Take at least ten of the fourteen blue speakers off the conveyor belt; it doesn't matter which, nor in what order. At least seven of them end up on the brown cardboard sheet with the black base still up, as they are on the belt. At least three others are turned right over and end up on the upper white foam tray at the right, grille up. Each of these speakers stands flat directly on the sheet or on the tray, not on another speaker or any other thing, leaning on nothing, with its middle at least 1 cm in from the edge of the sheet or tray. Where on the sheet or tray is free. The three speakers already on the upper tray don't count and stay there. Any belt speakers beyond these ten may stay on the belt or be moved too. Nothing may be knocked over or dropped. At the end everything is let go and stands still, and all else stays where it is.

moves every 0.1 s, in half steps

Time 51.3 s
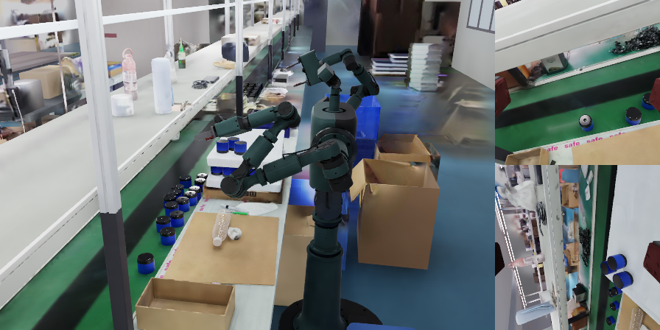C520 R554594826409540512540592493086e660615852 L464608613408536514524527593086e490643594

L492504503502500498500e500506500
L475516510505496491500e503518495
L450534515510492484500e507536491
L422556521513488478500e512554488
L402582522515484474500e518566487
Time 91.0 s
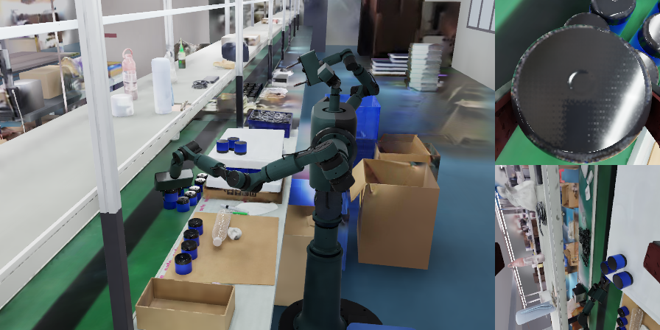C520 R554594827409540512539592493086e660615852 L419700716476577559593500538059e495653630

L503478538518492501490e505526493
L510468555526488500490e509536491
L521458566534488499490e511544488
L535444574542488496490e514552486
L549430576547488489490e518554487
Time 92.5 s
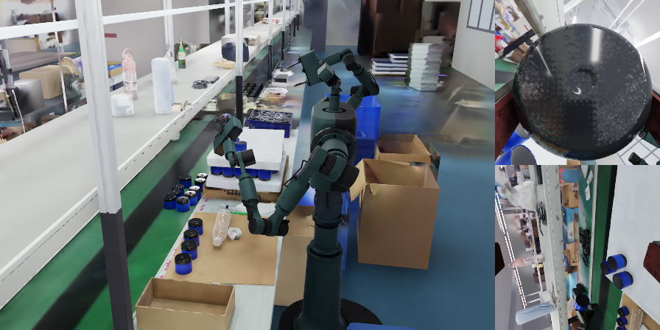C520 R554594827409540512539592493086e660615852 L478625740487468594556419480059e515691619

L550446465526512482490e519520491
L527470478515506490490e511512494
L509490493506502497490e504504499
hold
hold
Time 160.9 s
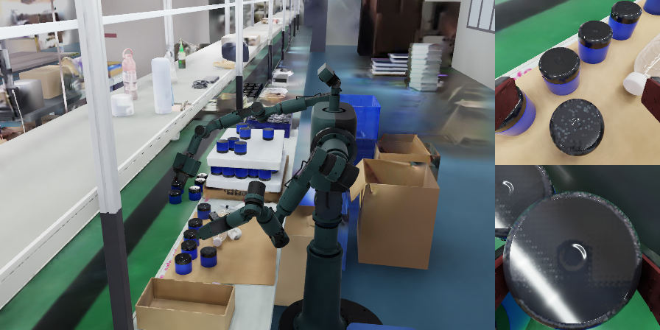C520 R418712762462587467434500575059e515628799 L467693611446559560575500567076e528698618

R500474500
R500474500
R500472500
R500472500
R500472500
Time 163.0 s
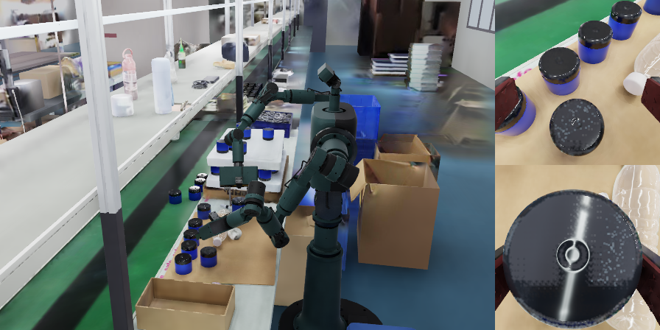C520 R499696671505586449401500490059e527600765 L467693611446559560575500567076e528698618

R668516442506458499490e535478445
R599512472504476499490e522488467
R535504491502492500490e509494489
R506500499
hold
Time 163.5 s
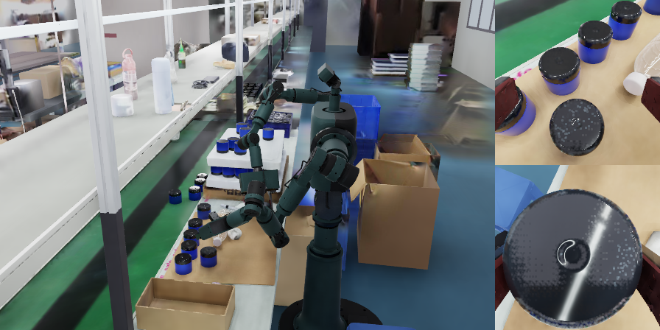C520 R517698665513587453403501474059e531598758 L467693611446559560575500567076e528698618

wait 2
R500512500
R500524500
R500528500
R500528500
R500528500
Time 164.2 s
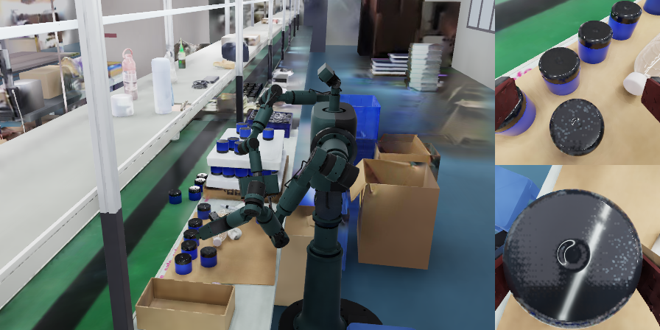C520 R517703665513587452403501475059e530601758 L467693611446559560575500567076e528698618

R500520500
R500520500
R500526500
R502528500
R500528500
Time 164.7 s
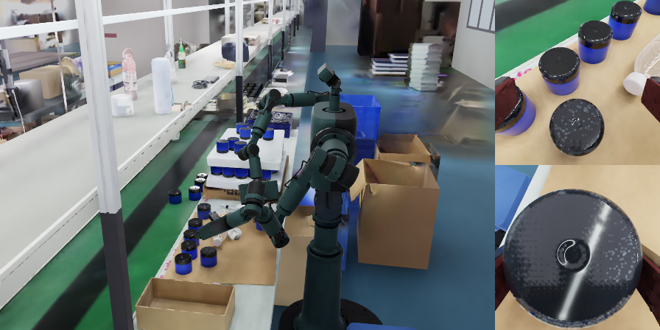C520 R517710665513587452403501475059e528606757 L467693611446559560575500567076e528698618

R500528500
R502520500
R502510500
R500508500
R500506500500500500518
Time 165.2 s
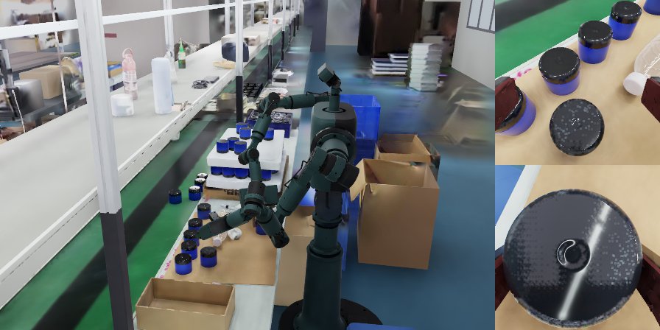C520 R517714665513587452403501475063e527609757 L467693611446559560575500567076e528698618

R500502500500500500518
R500500500500500500508
hold
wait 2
R500488500
R500476500
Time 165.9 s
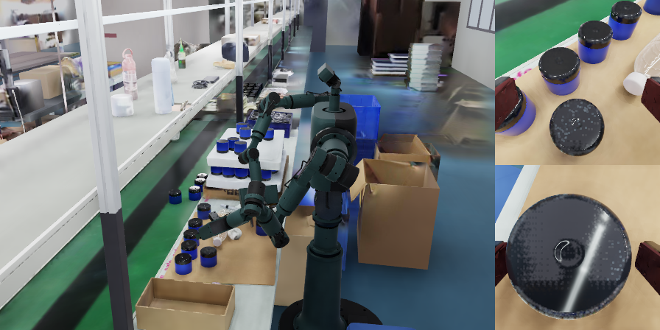C520 R517713665513587452403500475076e528608757 L467693611446559560575500567076e528698618

R498472500
R500472500
R500474500
R500474500
R500474500
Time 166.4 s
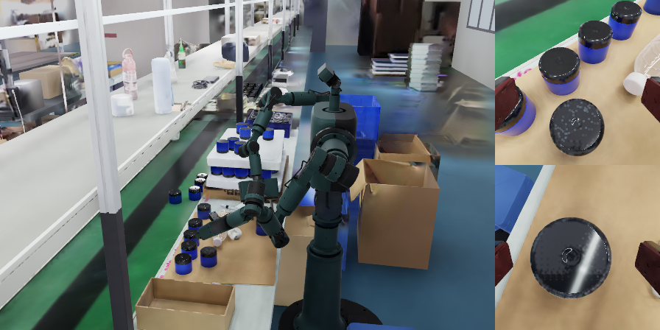C520 R517706665513587453403500474076e529603757 L467693611446559560575500567076e528698618

R498474500
R500472500
R500474500
R500486500
hold
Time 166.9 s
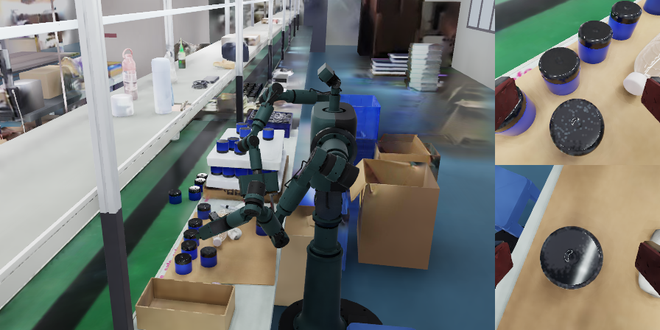C520 R516700665513587453403500474076e531599758 L467693611446559560575500567076e528698618

hold
hold
hold
hold
hold
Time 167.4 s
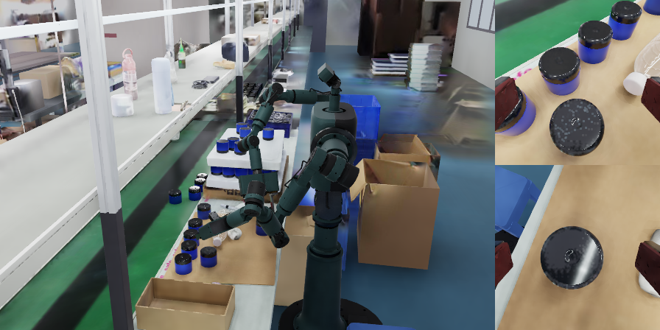C520 R517700665513587453403500474076e531599758 L467693611446559560575500567076e528698618

hold
hold
hold
hold
hold
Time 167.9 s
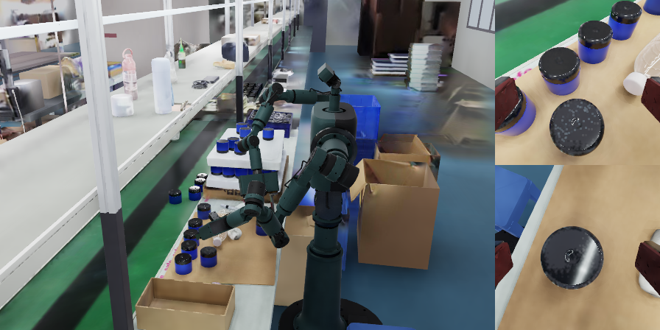C520 R517700665513587453403500475076e531599758 L467693611446559560575500567076e528698618

hold
hold
hold
hold
hold
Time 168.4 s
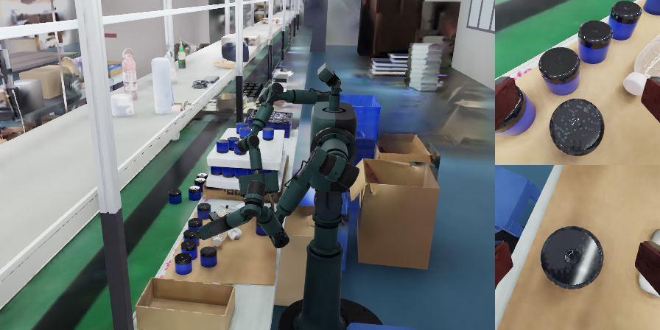C520 R517700665513587453403500475076e531599758 L467693611446559560575500567076e528698618

done
